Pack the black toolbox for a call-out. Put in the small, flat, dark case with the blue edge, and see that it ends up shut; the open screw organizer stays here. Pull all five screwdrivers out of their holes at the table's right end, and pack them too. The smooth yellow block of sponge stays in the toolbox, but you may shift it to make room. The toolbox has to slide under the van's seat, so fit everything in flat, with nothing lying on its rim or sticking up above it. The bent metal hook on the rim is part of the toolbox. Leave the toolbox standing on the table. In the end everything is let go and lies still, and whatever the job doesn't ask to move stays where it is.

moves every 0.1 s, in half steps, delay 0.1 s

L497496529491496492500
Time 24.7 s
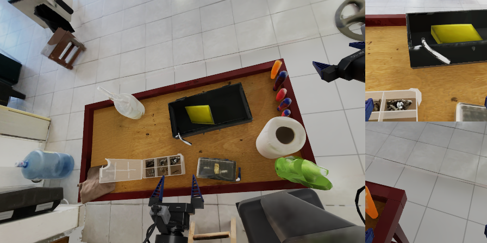C568 R575637334468557576592499540104e612635235 L457643246497530595600496504103e472578131

L496492558480492483500
L502482559485496489500
L502482559485494489500
L498488566480490483500
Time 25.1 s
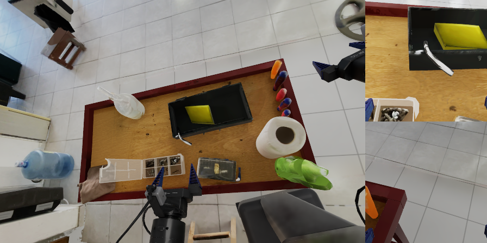C568 R575637334468557576592499540104e612635235 L456644256495545589598486513103e464580136

L504482553488496488500
L505484551487492490500
L501492558480484486500
L510478571483484485500
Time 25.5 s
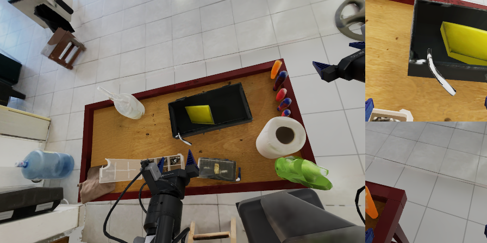C568 R575637334468557576592499540104e612635235 L455642267492557582595478524103e452586148

L511484564480482486500
L511486560482480487500
L512484558485480489500
L513490549484476491494
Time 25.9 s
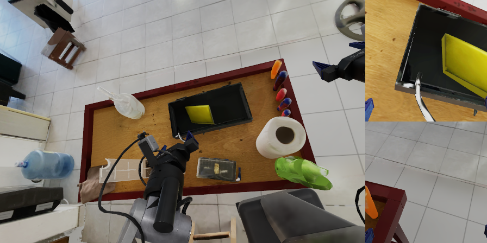C568 R575637334468557576592499540104e612635235 L457640279487569571587473542103e440594171

L513490545483474493494
L519492539483472493494
L520492537485470494500
L522494534487470495500
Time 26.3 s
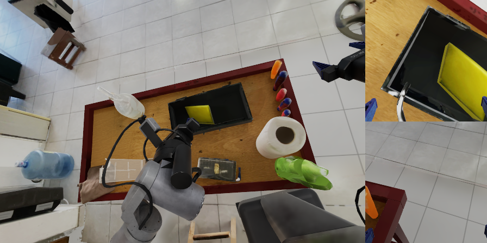C568 R575637334468557576592499540104e612635235 L459639286476578558573475563096e438599196

L522496529487468495500
L521496528486468496495e519480613
L521496528486468496495e502428608
L514494527485468498494
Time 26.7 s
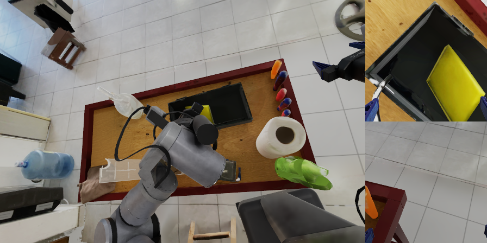C568 R575637334468557576592499540104e612635235 L464639291468585543554479581092e442597219

L513494526484468500500
L517494526485466498495e525424584
L516494528485466498500
L508496518491482499500
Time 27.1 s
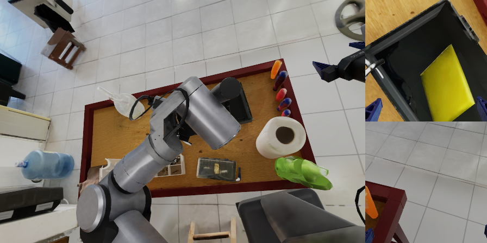C568 R575637334468557576592499540104e612635235 L468638296462589524532489594086e445583235

L505498515492484498500
L509500512490478497500e525468536
L511496516491478499500e529466538
L505498512495488501500
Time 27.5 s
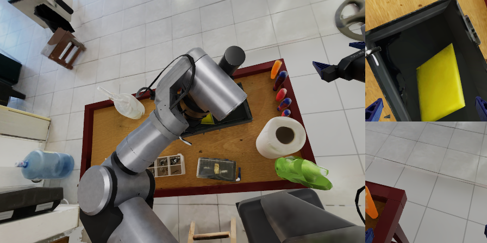C568 R575637334468557576592499540104e612635235 L470638298461591513519494598086e450578243

L504500509496492500495
L504500505496490500495
L508498507494488499500e515468518
L507498509494488499500e517462519
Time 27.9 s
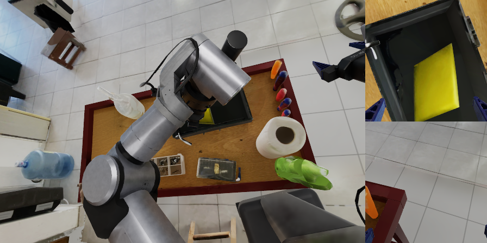C568 R575637334468557576592499540104e612635235 L472638299462592507512498599082e454575247

L500496512497488501500
L503500506496490500500
L503500502498494499500
Le502484504
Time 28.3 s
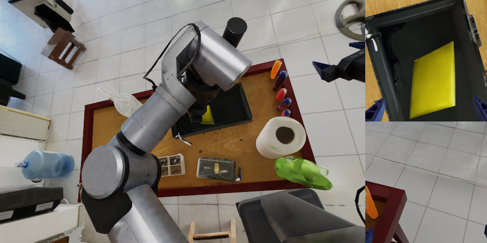C568 R575637334468557576592499540104e612635235 L472637301461592502505500600081e457571249

Le500484500
hold
hold
hold
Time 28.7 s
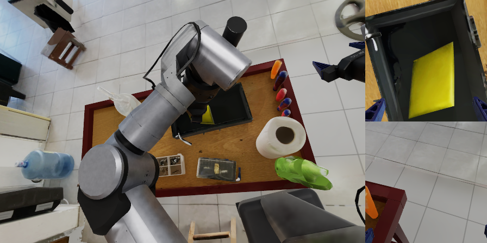C568 R575637334468557576592499540104e612635235 L472637301461592503505499600081e457570249

hold
hold
hold
hold
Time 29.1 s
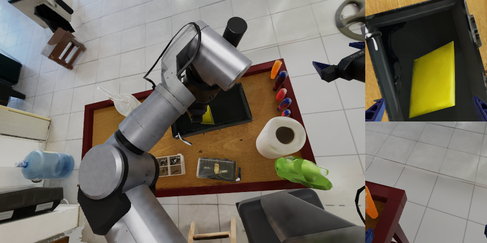C568 R575637334468557576592499540104e612635235 L472637301461592503506499600081e456570249

hold
L511528502502502492500
L521556503505502484500
L519558499502500485500
L512558500503500488500e491510492
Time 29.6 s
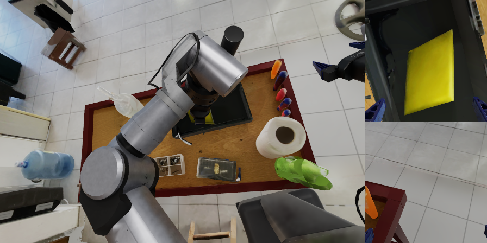C568 R575637334468557576592499540104e612635235 L475645301469595505506497600081e455573248

L510566503503502488500e492512490
L501550498
L494552499
L491564504502500497500
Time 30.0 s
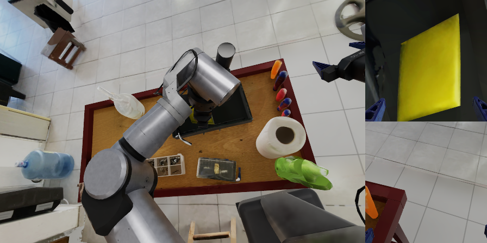C568 R575637334468557576592499540104e612635235 L476655302474596507507495600081e454575247

L490552497
L492528498
L496520502
L496524500
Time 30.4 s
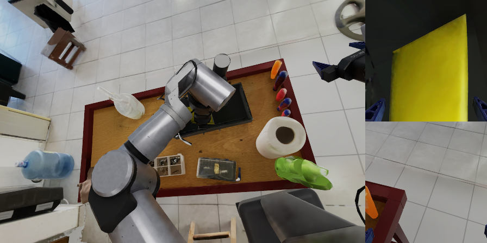C568 R575637334468557576592499540104e612635235 L475663303475597508507494600081e454579246

L494526499
L496520495497500501494
L497510494497500501494
L500504496497500501488
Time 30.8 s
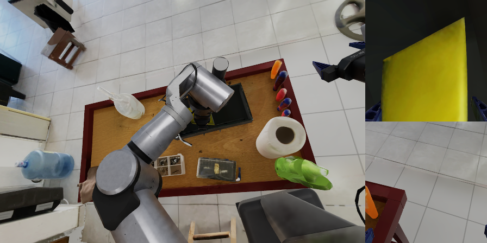C568 R575637334468557576592499540104e612635235 L474666303475597508507494600076e454581246

L499502497498500499488
L500502500500500500488
L500502500500500500488
L500502500500500500488
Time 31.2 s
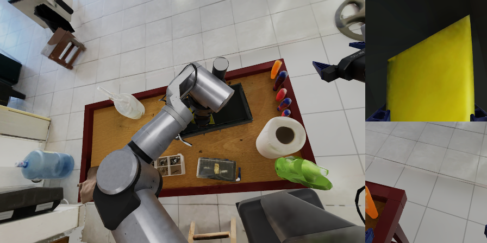C568 R575637334468557576592499540104e612635235 L474666303475597507507494600060e454581246

L501502498500500500488
L500500500500500500488
L500500500500500500494
L500500500500500500494
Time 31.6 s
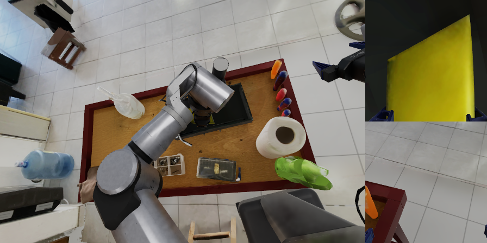C568 R575637334468557576592499540104e612635235 L474667303475597507507495600058e454581246

L493494500502498501494
L485488503504496500504
L466488506509494501500
L453492509513494501500
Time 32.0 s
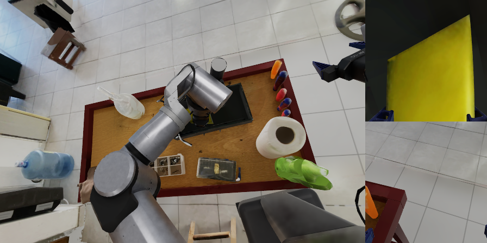C568 R575637334468557576592499540104e612635235 L471665303475596510505491600058e452580244

L448498506512492503500
L450498506512492503500
L470502503509496501500
L486508501
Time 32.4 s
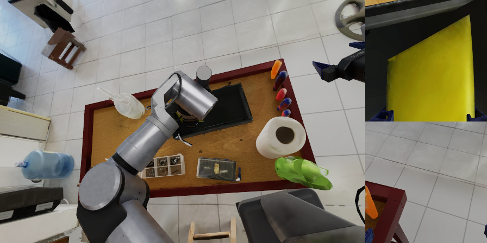C568 R575637334468557576592499540104e612635235 L461665305473595516500483599058e447579240

L497506501501500498515
L496502500500498500515
L497498501500498500510
hold
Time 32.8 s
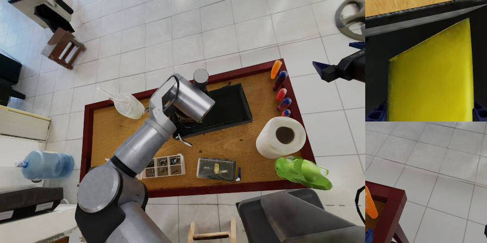C568 R575637334468557576592499540104e612635235 L461666305473595516500483599072e447580239

hold
hold
hold
L506462494
L514424487
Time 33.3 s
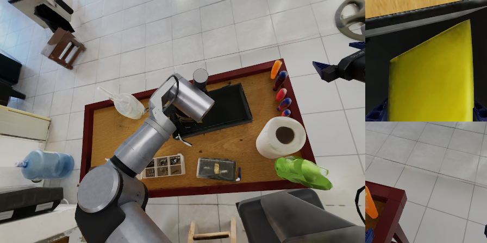C568 R575637334468557576592499540104e612635235 L461664303473595515499484599072e446578238

L513402489e485468486
L508402486e485470486
L500406484
L493406484
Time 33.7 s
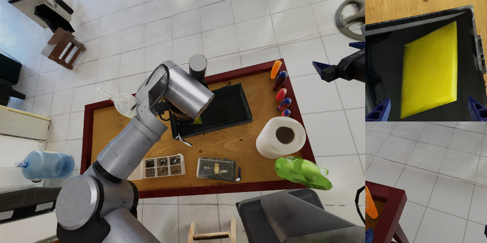C568 R575637334468557576592499540104e612635235 L463644300473595515499484599072e443572236

L493442491
L497480501
hold
hold
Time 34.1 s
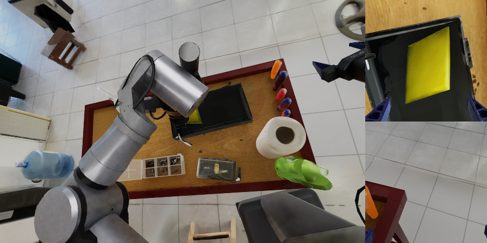C568 R575637334468557576592499540104e612635235 L462637299473595516499483599072e442568234

hold
L515506474497502501500
L532512449496504500500
L538516434494506499500
L523512458496504500500
L523510458496504500505
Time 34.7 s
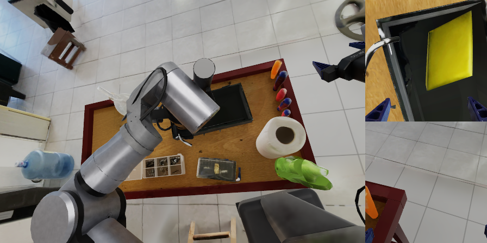C568 R575637334468557576592499540104e612635235 L468639290474596514502486599072e440567232

L530512445493504500505e497486494
L536516435493506500500e497484494
L522508462
L524508459496504500500
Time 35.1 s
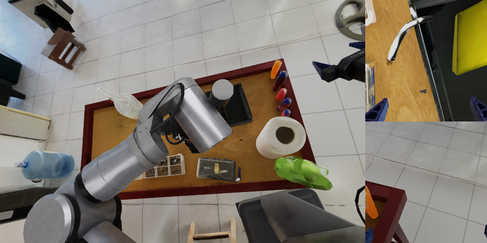C568 R575637334468557576592499540104e612635235 L473641281474596512504489599076e440566231

L530510448494502499500
L536516435493504500500
L523512458496504500500e502488501
L525510457496506500506e502486504
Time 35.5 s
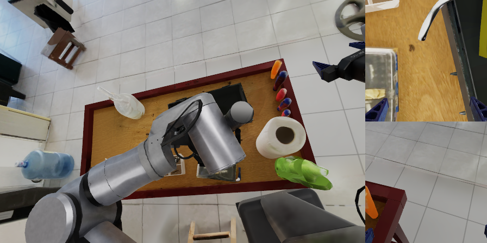C568 R575637334468557576592499540104e612635235 L480644270475597508506493600076e440566231

L528508449496504500506
L535514440494506499500
L524510459496504500500
L521510464496504500500
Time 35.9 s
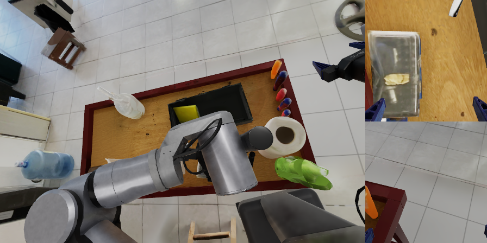C568 R575637334468557576592499540104e612635235 L485645260476597506508496600082e441565233

L520508465e509488512
L517508466496504500500e509484512
L512504475
L512504479
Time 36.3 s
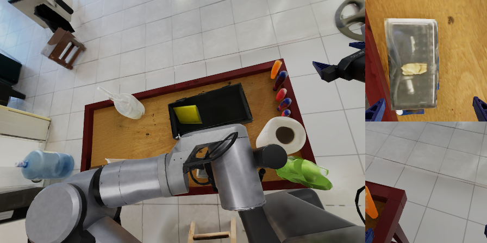C568 R575637334468557576592499540104e612635235 L489646254476597504510498600082e442564234

L511504485497502501500
L507504488
L506504490e506486506
L506502490e504482505
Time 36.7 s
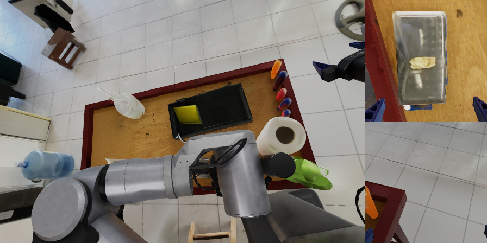C568 R575637334468557576592499540104e612635235 L491647252476597503510499599082e443564236

L506502490
L506502490498502499500
L505502491
L503502495
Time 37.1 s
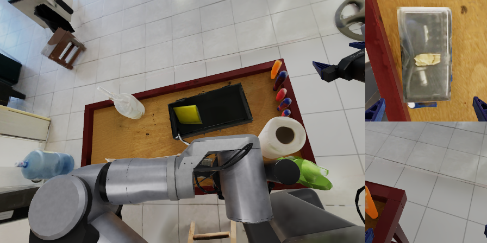C568 R575637334468557576592499540104e612635235 L491647250476597503511500599082e444563237

hold
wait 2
L491530499
L484558500
L477572496
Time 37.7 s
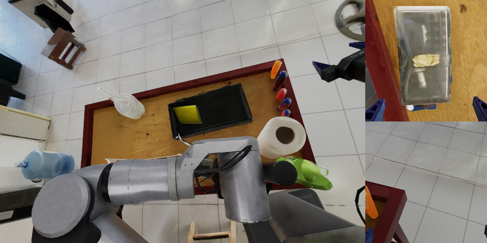C568 R575637334468557576592499540104e612635235 L490653251476597504512499599082e443566236

L484546495
L486546496
L485560503
L479572497
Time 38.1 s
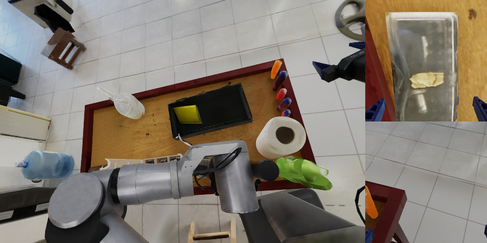C568 R575637334468557576592499540104e612635235 L487664251476597504512499599082e442571234

L486544496
L490524497
L495520501
L494524499
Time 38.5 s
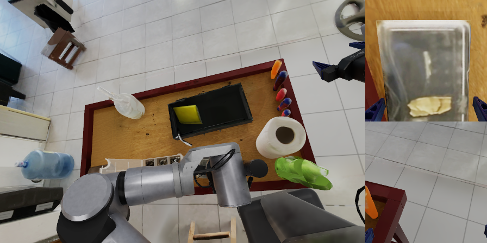C568 R575637334468557576592499540104e612635235 L485671251476597503511499599082e442576233

L494522499
L496514500500500500460
L498506499500500500460e499512495
L500502500500500500460
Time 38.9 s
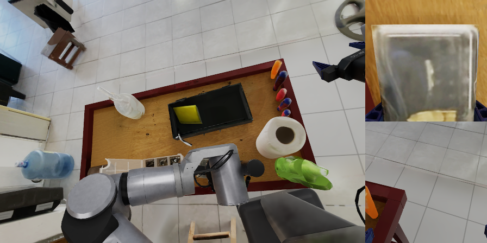C568 R575637334468557576592499540104e612635235 L484674251476597503511499599074e441577232

L500502500500500500460
L500502500500500500460
L500452500
L500402500
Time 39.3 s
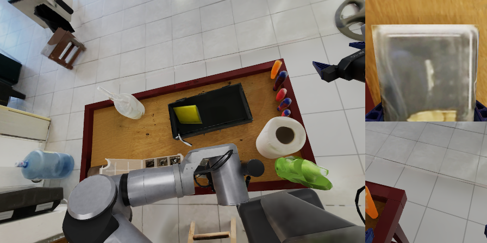C568 R575637334468557576592499540104e612635235 L484671249476597501511501599074e441575231

L500376512
L501378510
L499428509e494466490
L498476511e498496496
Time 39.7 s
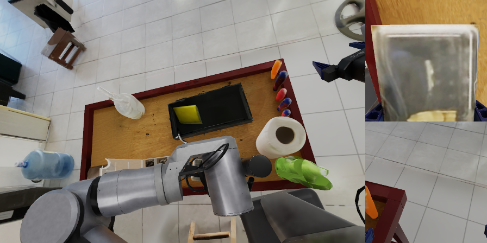C568 R575637334468557576592499540104e612635235 L484650251476597503511499599074e439565230

hold
hold
hold
L503494530500496500490
L507488560500492500490
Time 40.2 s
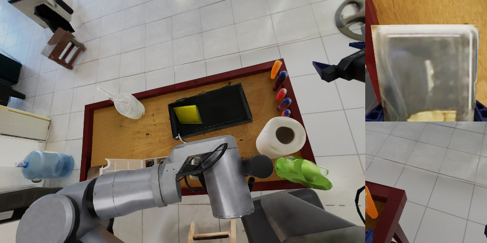C568 R575637334468557576592499540104e612635235 L484649252476597502511501599074e440564231

L509484579502490501490
L504488556500494500490
L504492556500492500490
L507492567500490500490
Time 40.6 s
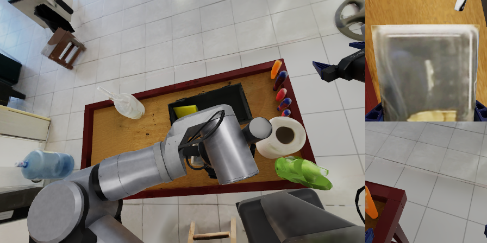C568 R575637334468557576592499540104e612635235 L486647264476597500505501600074e444564236

L510490578503490499490
L505492554502492501490
L505496554502490501490
L507496564500488500490e532492533
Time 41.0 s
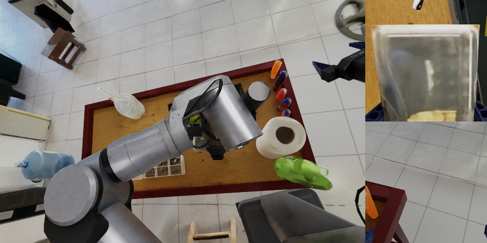C568 R575637334468557576592499540104e612635235 L487646277476597500499500600074e449565242

L507496576500488500490e539490537
L503496555502492501490
L504502553502490501490
L507506564500486500490
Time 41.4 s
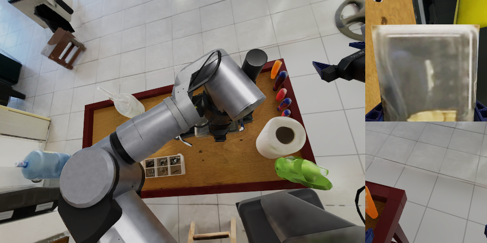C568 R575637334468557576592499540104e612635235 L489646289476597498492500600074e455565248

L507506576500484500490
L502502548500490500490
L500520539500492500490
L503540546500490500490
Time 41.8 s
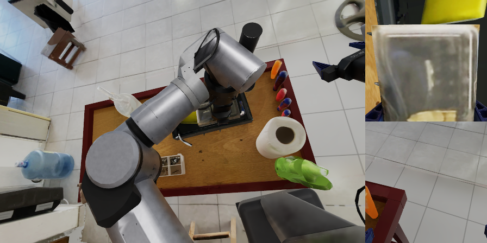C568 R575637334468557576592499540104e612635235 L490648300477597497485500599074e463568254

L502536536499490502490
L499544518
L497562510
L499562502
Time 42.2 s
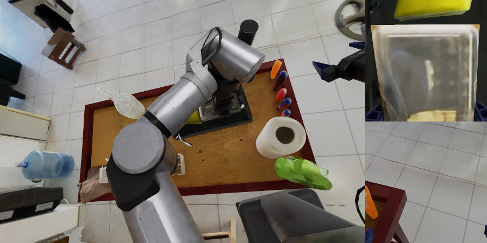C568 R575637334468557576592499540104e612635235 L491658306477597496481500598074e469572257

L498542499
L499532502
L497522501
L498512499
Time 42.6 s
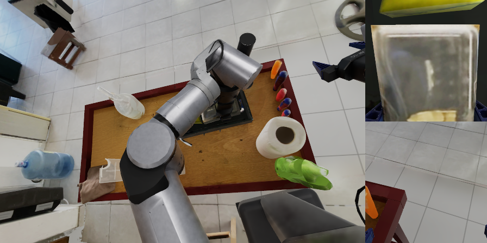C568 R575637334468557576592499540104e612635235 L490665306476597495481500598074e470577257

L500504500502500501514
L500504500500500500505
hold
hold
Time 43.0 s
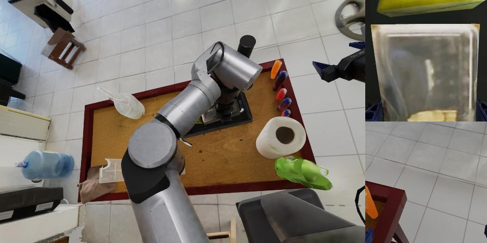C568 R575637334468557576592499540104e612635235 L490666306476597495481500598079e470577257

hold
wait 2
L500490500514500504500
L502480501527500505500
L503474499532502505507
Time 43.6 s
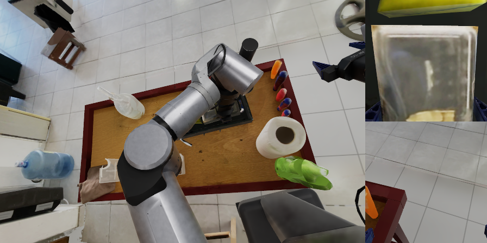C568 R575637334468557576592499540104e612635235 L490664306474597505479490597079e467576255

L505472499531504507507
L507472500531504507508
L507474500531504507505
L501486510517502503500
